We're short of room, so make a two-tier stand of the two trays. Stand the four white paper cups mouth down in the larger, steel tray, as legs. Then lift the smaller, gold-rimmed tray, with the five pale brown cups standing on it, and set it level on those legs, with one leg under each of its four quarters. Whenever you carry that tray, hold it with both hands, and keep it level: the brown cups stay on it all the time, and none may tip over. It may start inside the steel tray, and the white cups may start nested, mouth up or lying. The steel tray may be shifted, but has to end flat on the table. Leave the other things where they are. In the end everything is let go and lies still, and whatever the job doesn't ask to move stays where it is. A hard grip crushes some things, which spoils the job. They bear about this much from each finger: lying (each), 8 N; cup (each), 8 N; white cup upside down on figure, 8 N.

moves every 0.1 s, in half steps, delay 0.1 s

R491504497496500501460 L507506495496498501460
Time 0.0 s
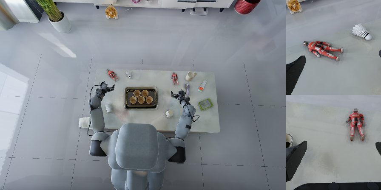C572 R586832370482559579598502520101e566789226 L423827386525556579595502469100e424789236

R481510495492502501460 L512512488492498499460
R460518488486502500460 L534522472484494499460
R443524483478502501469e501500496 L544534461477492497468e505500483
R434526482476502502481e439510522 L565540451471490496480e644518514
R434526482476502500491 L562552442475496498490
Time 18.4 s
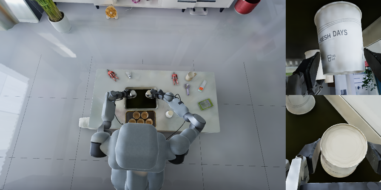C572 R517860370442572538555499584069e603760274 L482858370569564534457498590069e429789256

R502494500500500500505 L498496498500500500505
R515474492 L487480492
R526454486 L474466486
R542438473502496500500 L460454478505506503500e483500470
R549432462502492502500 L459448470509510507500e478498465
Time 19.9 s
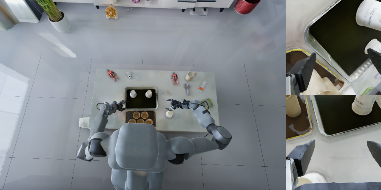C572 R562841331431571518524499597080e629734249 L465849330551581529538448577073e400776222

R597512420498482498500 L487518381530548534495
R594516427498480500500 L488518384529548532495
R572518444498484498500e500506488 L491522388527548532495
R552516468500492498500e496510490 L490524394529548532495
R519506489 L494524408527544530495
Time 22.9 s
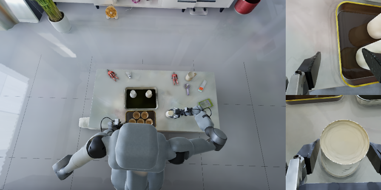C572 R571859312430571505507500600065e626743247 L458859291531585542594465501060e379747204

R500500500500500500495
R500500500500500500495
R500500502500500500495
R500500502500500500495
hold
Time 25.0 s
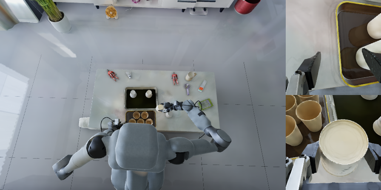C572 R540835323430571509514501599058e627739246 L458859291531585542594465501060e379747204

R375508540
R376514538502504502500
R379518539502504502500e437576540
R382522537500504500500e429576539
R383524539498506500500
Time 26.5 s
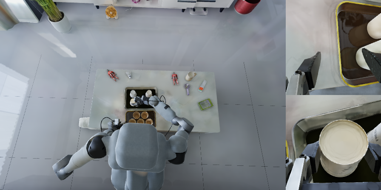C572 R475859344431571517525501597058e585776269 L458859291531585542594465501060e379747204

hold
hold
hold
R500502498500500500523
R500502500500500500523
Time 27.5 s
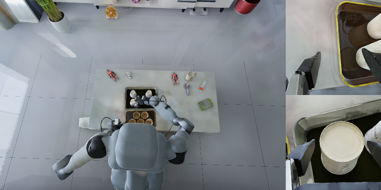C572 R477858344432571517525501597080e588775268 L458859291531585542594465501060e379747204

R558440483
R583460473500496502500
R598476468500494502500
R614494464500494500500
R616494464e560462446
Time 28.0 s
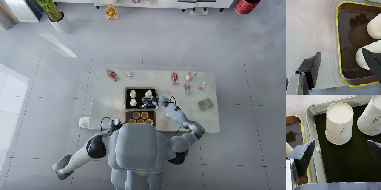C572 R497848338431570515522501598080e604767260 L458859291531585542594465501060e379747204

R618498463500496498500e554462445
R618500463500494498500
R618498465500494500500
R622500465500496500500
R624502464500496498500
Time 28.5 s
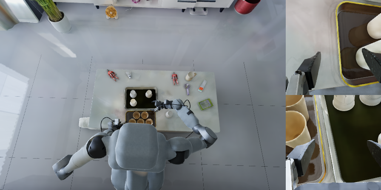C572 R527847329430570511516500599080e617756249 L458859291531585542594465501060e379747204

R622502463500496498500
R622502465500496498500
R624504464500496498500e521470468
R624502466500496498500e516474473
R626502466500496498500
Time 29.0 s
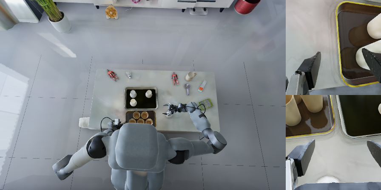C572 R557847319429570508510500599080e625745241 L458859291531585542594465501060e379747204

R621500469500496500500
R617502470500498498500
R588504478
R558502485498500498500
R523500494
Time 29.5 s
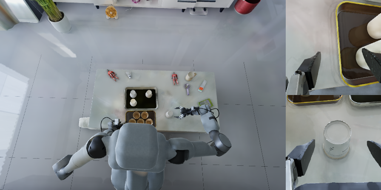C572 R583847311430571505507500600080e628740239 L458859291531585542594465501060e379747204

R510500502
R499498504
R499498504
R498498502
R499498504
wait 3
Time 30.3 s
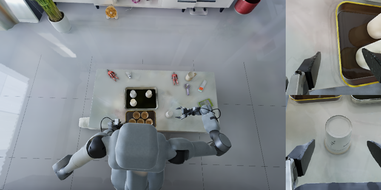C572 R585847311430571505507500600080e628740239 L458859291531585542594465501060e379747204

hold
R492506499500500500495
R486514500500500500495
R474530500500500500495
R464542500500500500495
R457548499500500500495
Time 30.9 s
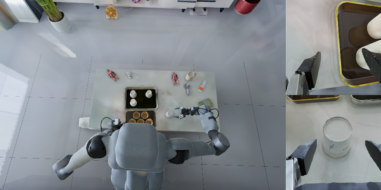C572 R581850312429571505507499600075e627743240 L458859291531585542594465501060e379747204

R457548497
R465540495
R471534496
R484524499498500498495
R490516498498500500495
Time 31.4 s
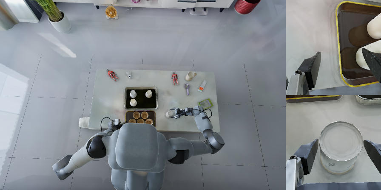C572 R571860312429570505506499600070e623749241 L458859291531585542594465501060e379747204

R498506500500500500495
R502504500500500498495
R502502500500500498495
R502500500500500500495
R502500500500500500495
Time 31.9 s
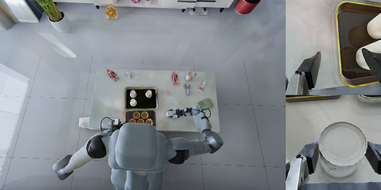C572 R570861312429570505507500600062e622751242 L458859291531585542594465501060e379747204

R502500500500500500495
R502500500500500500495
hold
hold
hold
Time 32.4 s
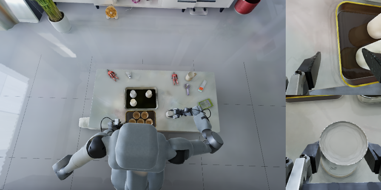C572 R571861312429570505507500600057e622750242 L458859291531585542594465501060e379747204

R500492500500500500495
R500484500500500500508
R498458498
R494434499
R470430515502502500500
R444438529502504500500
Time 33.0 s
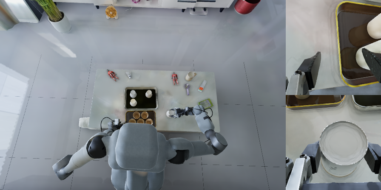C572 R571852313430571505508500600057e625745240 L458859291531585542594465501060e379747204

R410458544500506500500
R396476559500508500500
R383486567502506502500
R387492566502506502500e460562531
R389498566502506502500e453566534
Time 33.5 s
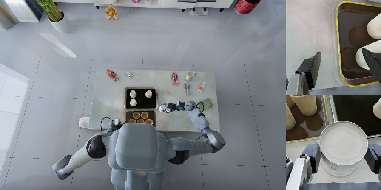C572 R549846326431572510515501599057e623749244 L458859291531585542594465501060e379747204

R389500568502508502500
R393508569502508500500
R395516565502508500500
R421534549500508500500
R445548535500506500500
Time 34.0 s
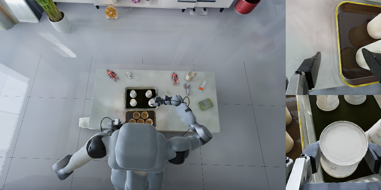C572 R522848342432572515522500598057e610763254 L458859291531585542594465501060e379747204

R478558518
R493554505
R504540501
R502522502e486514498
R500508502e489510496
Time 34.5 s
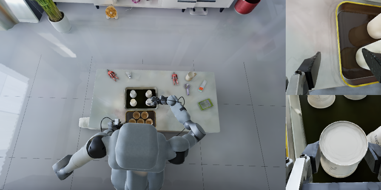C572 R517859345433572516524500597057e602769258 L458859291531585542594465501060e379747204

hold
hold
hold
hold
R498502498500500500523
R498502498500500500523
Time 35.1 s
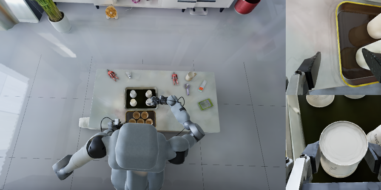C572 R517860345433572517524500597060e601770257 L458859291531585542594465501060e379747204

R502498500500500500517
R504494499
R517470495
R531450491
R552440484496510501500
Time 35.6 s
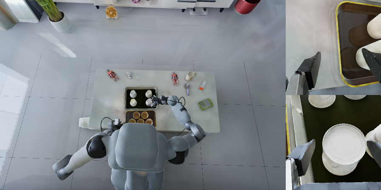C572 R519857344433572516524500597080e604769255 L458859291531585542594465501060e379747204

R563440474492518501500
R579462449486534500500
R585480432482548503500
R578502401476554504495
R570510390474556504495
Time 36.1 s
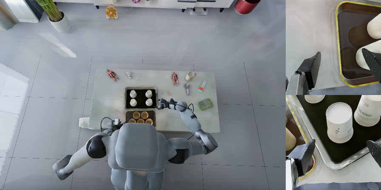C572 R539847334438574528552511585079e617758236 L458859291531585542594465501060e379747204

R548516381474556504495e514450370
R538520381474556502495e501454376
R512524383474558504495
R499526389474558504500
R470528401475556506500
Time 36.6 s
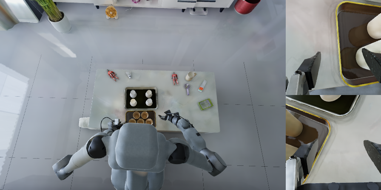C572 R550852308455580540587527541071e618748207 L458859291531585542594465501060e379747204

R457528418477554506500
R451518447485540506500e451522447
R461512470488526504500e472514478
R480504489494510501500
R486498498
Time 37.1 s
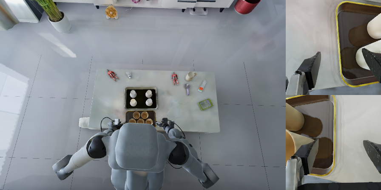C572 R542858293468585542594534503070e607751191 L458859291531585542594465501060e379747204

hold
hold
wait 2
R498500500500500500494 L500504502500500500494
R498502502500500500494 L501506504500500500494
R495508505500500500488 L503512506500500500488
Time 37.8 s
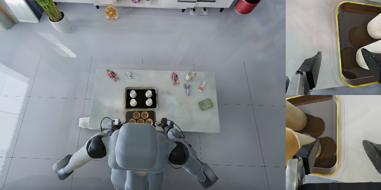C572 R541858294468585541594534503067e606752191 L458859291531585543594465501057e379747204

R493514507500500500488e509506519 L505516507500500500488
R491518505500500500488e510508523 L507520509498502500488
R493520507500500500488 L506520511498502500488
R493520507500502500488 L506520513500500500488
R493520509500502500488 L508522511500500500488
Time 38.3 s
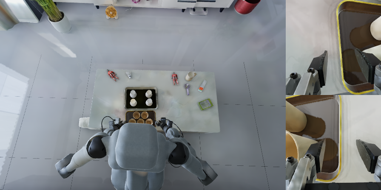C572 R539862295467585541594535503048e607755194 L459863294532585542594465501038e381751206

R492522511500500500488e499514518 L510522511500500500488
R494524511500500500488e501514522 L508522513500500500489
R496524511500500498488 L508524511500500500493
R493524509500500498488 L508524511
R493516509502500500492 L507518507
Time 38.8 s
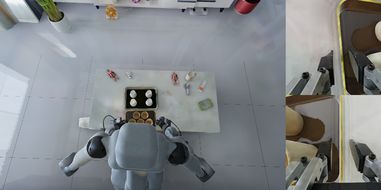C572 R537867298468585542594534502028e605759198 L461868296531585542594465501022e384756207

R497512505 L505512505
R500506502500500500488e505500509 L502506502500502500494
R500502500500500500494e507498509 L502502500500502500494
R502502502500500500490 L500502500500500500489e507504495
R500502500500500500492 L500502500500500500491e507504493
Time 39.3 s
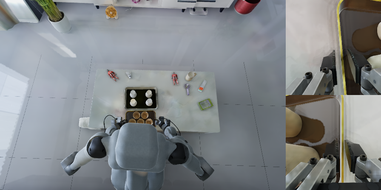C572 R536869299468585542594535503014e605760199 L461870297532585542594465500016e385758208

R502500502500500500493 L500502500498500500492
R500500500500500500495 L500502498498500500495
L498500502500500500495
hold
hold
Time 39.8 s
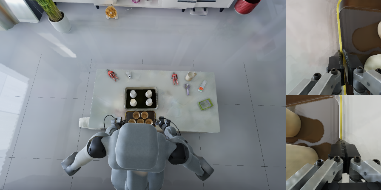C572 R536869299468585542594535503003e605760199 L461870297532585541594465500003e386758207

R500500500500500500504
L500498502500500500504
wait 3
R500496500 L502496500
R500494500 L502494502
R501482504 L501482504
R499472504 L501472504
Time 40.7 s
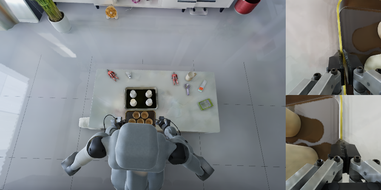C572 R536868299468585542594534503003e606760199 L461869297532585541594465500003e385758207

R500454510 L502454510
R500444512e526478510 L502444514
R498436527e529480520 L502436526
R498434537 L499436535
R498436551 L500438549
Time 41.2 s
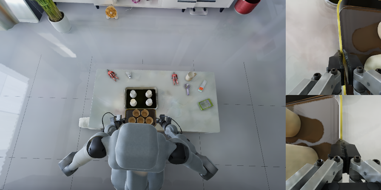C572 R537856302468585541594534502003e610756202 L461857301532586541594465501003e383755208

R499440561 L501442559
R500450575e519508560 L501450573
R501458583e522512574 L502458581
R502468589 L504470588
R502478591 L502478591502498500500e492526580
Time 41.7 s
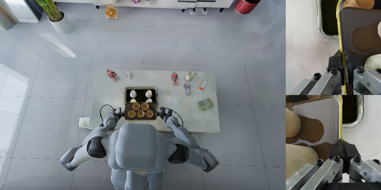C572 R537844318468585541594535502003e613759214 L462846316532586541594465500003e383760216

R501488595e494528580 L501488595e488520593
R499494597e498520589 L501494597
R501498597 L501500595
R501502595 L500504593e507518582
R501508583e492510576 L501508583e499506583
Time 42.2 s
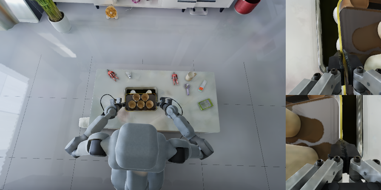C572 R537842341468585542594534503003e610765231 L462844339531585541594465501003e384767234

R500510575e500498575 L500510575
R502514554 L502516554
R502518540 L500518540e496492549
R499518520e508486535 L499518520e482480543
R498514512e517476534 L498514512
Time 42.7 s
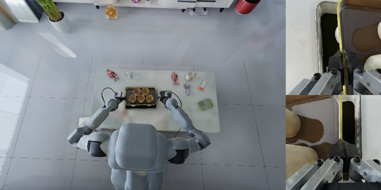C572 R537845356468585542594535502003e608767245 L462847353531585542594465501003e385768248

R501508506 L501510504
R500506502 L500508502e485482521
Re512486512 Le483480519
Re512486512
hold
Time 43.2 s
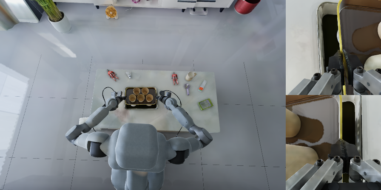C572 R537847357468585542594535502003e611763249 L462849355531585542594465501003e382765253

hold
hold
hold
hold
hold
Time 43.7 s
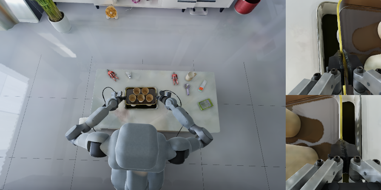C572 R537847357468585542594534503003e612763250 L462849355531585542594465501003e382764254

hold
R500498500500498500518 L500498500500500500518
R500498500500498500518 L500498498500500500518
R502498500500500500514e517476518 L500498498500500500514
Re520470521 L498500498500500500505e484480515
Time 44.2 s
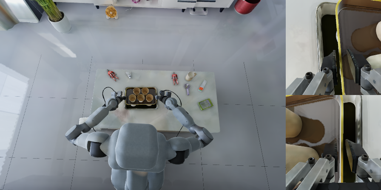C572 R537847357467585542594535503019e612762250 L462848355531585542594465501018e381764254

R507488495 L495490493e476470514
R506478489 L490480487
R519464479 L484464478
R524454470e545440493 L477454471
R539446464500500500540e556420485 L458446466500500502540
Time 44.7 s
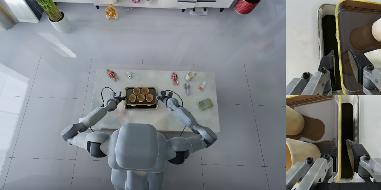C572 R539841354467585542594535503020e618755250 L460843352532585542594465501021e376757254

R552444459500498498540 L447444462500500502540e442414479
R562448456500500500539 L435448460500500502538e440398477
R561450452500502502520 L433454458500502502519
R549468462498502500508 L450470465498500500509
R530478473 L466480477
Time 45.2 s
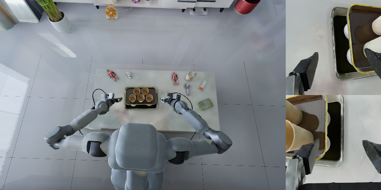C572 R553828345468585542594534504069e629737242 L446830344531585542594465501068e363737249

R514490486 L486492486
R507500493 L493500493
R501502496 L501502494
R501502496 L499502496
R501502496 L499502496
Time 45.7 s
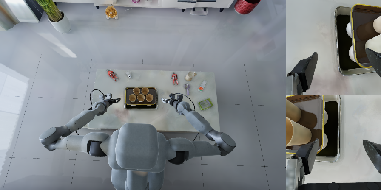C572 R556826343468585542594534504070e631732240 L443828342532585542594465501070e361730248

R501502496 L497504496
L498502498
hold
hold
hold
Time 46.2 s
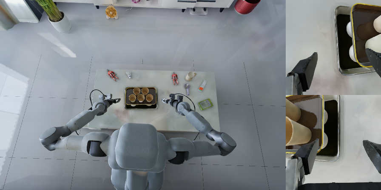C572 R556826342467585541594534503070e631731240 L443828342531585542594465502070e361730248

hold
hold
hold
hold
hold
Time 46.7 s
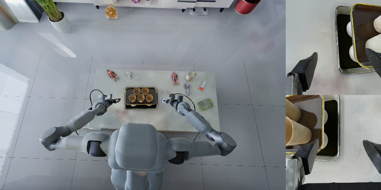C572 R556826342467585541594534503070e631731240 L443828341531585542594465502070e361730248

hold
hold
hold
hold
hold
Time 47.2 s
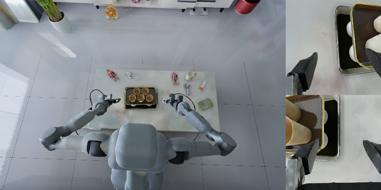C572 R556826342467585541594534503070e631731240 L443828341531585542594465502070e361730248

hold
hold
hold
hold
hold
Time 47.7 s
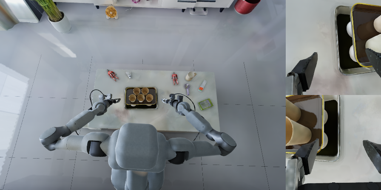C572 R556826342467585541594534503070e631731240 L443828341531585542594465502070e361730248

done
